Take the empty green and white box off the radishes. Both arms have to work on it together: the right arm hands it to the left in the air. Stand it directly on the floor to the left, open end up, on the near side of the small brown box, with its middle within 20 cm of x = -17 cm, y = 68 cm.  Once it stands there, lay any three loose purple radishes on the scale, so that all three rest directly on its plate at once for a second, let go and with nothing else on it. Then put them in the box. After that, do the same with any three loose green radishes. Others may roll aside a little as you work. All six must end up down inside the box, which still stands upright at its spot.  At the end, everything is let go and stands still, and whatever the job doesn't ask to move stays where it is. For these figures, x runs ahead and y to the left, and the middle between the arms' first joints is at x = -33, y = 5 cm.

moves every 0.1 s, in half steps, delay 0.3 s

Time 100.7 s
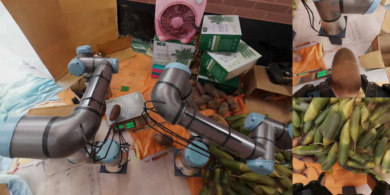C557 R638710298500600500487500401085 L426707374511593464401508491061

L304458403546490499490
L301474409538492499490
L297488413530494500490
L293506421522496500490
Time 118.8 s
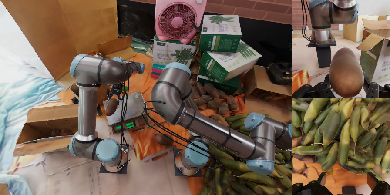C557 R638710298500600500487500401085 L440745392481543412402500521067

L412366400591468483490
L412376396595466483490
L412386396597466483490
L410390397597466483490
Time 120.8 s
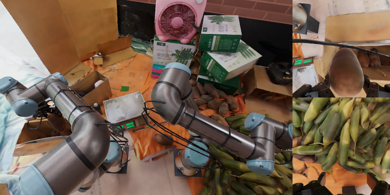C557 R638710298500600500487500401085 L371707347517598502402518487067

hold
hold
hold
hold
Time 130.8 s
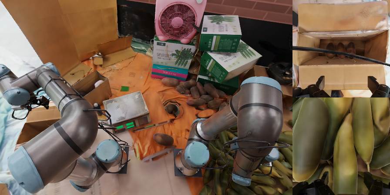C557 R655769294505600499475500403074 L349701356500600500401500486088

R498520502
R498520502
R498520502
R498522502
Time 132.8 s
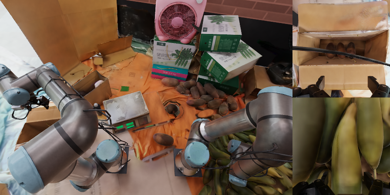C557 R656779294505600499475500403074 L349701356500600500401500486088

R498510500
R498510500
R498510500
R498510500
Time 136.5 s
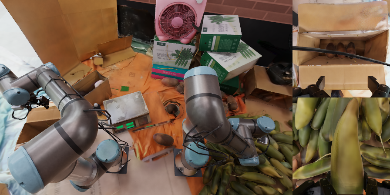C557 R645747325504600498454500411060 L349701356500600500401500486088

R352486688502552500490
R330488669502552500490
R313492655500552500490
R296494640500550500490
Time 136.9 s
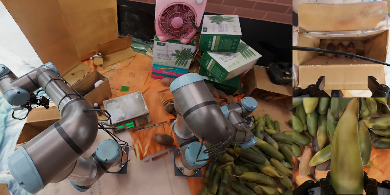C557 R632745351503600498436501423060 L349701356500600500401500486088

R285494631502550502490
R277498621502550500490
R274500615502550500490
R270504608502550502490
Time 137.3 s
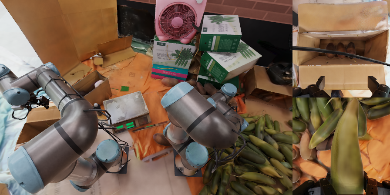C557 R611744370503600498421501438060 L349701356500600500401500486088

R269508600502548502490
R268514590502546502490
R268520584502544500490
R265526574502542500490
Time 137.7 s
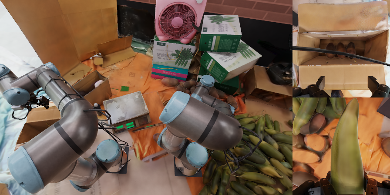C557 R585745384502600498410501456060 L349701356500600500401500486088

R264532566502542500490
R264538560502540500490
R263540554502540500490
R263542552504540502490
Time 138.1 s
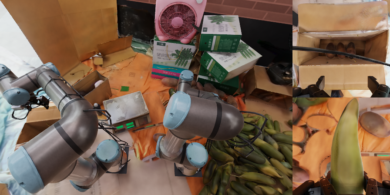C557 R557747395501600498403501474060 L349701356500600500401500486088

R263544550504540502490
R263544550504538502490
R263544550502538502490
R263544548502538502490
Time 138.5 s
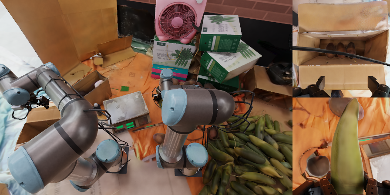C557 R529752402501600498400501490060 L349701356500600500401500486088

R263544548502538500490
R281550545502536500490
R299556541502532500490
R342570536502524500490
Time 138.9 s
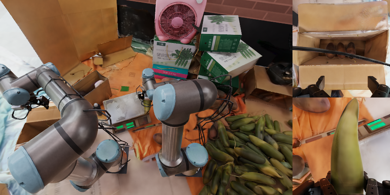C557 R502758408500600499400500507060 L349701356500600500401500486088

R380584533500516500490
R418582526500508500490
R444576522
R463554517
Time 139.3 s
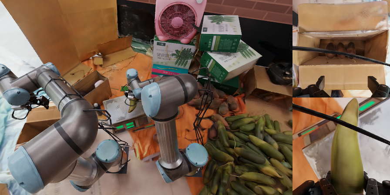C557 R478765413501600500402501520060 L349701356500600500401500486088

R477534512
R486516507
R490506505
R494500502
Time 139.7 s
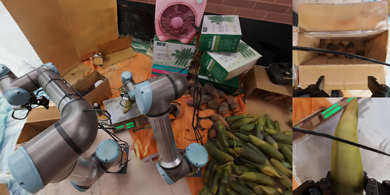C557 R470775416501600499403501522060 L349701356500600500401500486088

R496498502
R496496500
hold
R500498500
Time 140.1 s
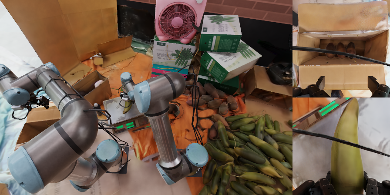C557 R469776416501600499403501522060 L349701356500600500401500486088

R500502500
R502504500
R502506500
R502508500
R502510500
R502510498
R502512498
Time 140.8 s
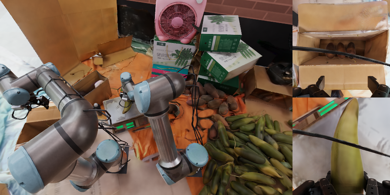C557 R469776416500600500403500522060 L349701356500600500401500486088

R502512498
R502512498
R502512498
R502512498
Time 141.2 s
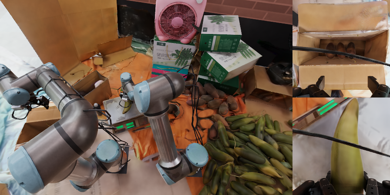C557 R469777416500600500403500522060 L349701356500600500401500486088

R500500500
hold
R502498498
R502496498
R502496498
R502496498
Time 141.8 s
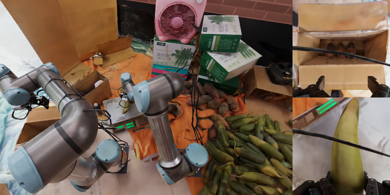C557 R468778417500600500403500522060 L349701356500600500401500486088

R502496498500500500517
R502498500500500500517
R502498500500500500517
R502500498500500500518
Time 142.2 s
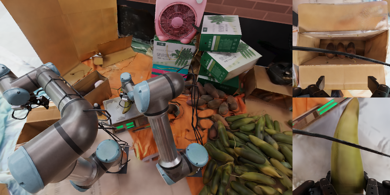C557 R469777417500600500403501522060 L349701356500600500401500486088

R502500498500500500517
hold
hold
hold
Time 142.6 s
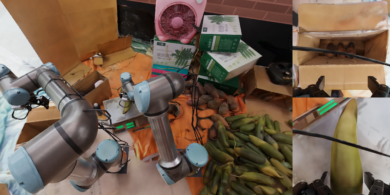C557 R469777417500600500403500522077 L349701356500600500401500486088

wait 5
R500482500
R500462500
R500420500
R500382502
R543376491502494502500
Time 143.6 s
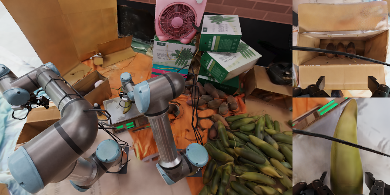C557 R469777416500600500403500522078 L349701356500600500401500486088

R587380481502486502500
R646404465502478502500
R689424454502470504500
R718440445502466504500
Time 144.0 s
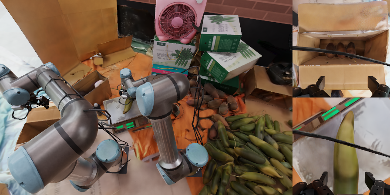C557 R470765416500600500402500522078 L349701356500600500401500486088

R736450442504464504500
R744454437504462504500
R748456437504462504500
R748458435504460504500
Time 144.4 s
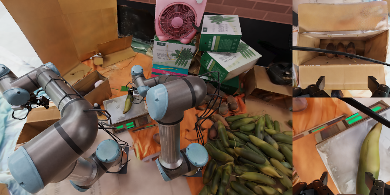C557 R491755412499600501401499511078 L349701356500600500401500486088

R748458435504460504500
R748460433504460504500
R747462429502460504500
R745466423502460504500
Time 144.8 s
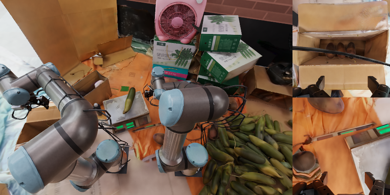C557 R521749405497600502400497495078 L349701356500600500401500486088

R743470419502460506500
R740474412504462506500
R737480404504462506500
R735486394504462506500
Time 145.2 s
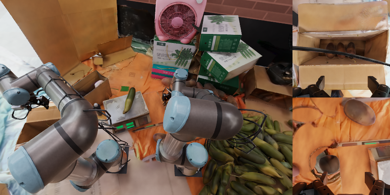C557 R551744397495600503402496478078 L349701356500600500401500486088

R732490388504460504500
R730494382504460504500
R729498376504460504500
R719504371502462504500
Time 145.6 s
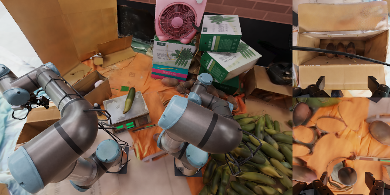C557 R580742387492600504407494463078 L349701356500600500401500486088

R711510368502462504500
R684524362502466504510
R660538355502468504510
R621560346502472504510
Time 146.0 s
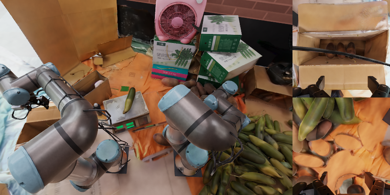C557 R608741373490599504415493448078 L349701356500600500401500486088

R590578339502474504510
R551600330502478504500
R523614324502482502500
R501626331502486502500
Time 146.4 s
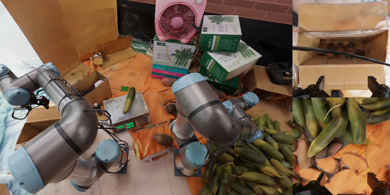C557 R628745356488599503423493437086 L349701356500600500401500486088

R488634340500488502500
R481642379500490502500
R475646414500494502500
R476628450
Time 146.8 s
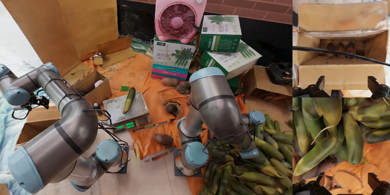C557 R633758335487599503428493431087 L349701356500600500401500486088

R480610473
R485574487
R490546495
R494526496
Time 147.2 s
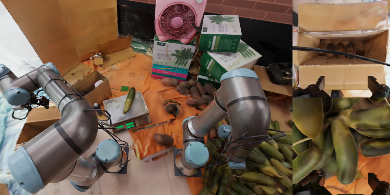C557 R631775324486599503430493429087 L349701356500600500401500486088

R496512498
R496506498
hold
hold
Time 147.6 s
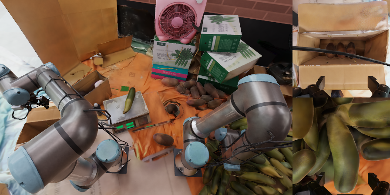C557 R630782322486599503431493428087 L349701356500600500401500486088

hold
hold
hold
R498502502
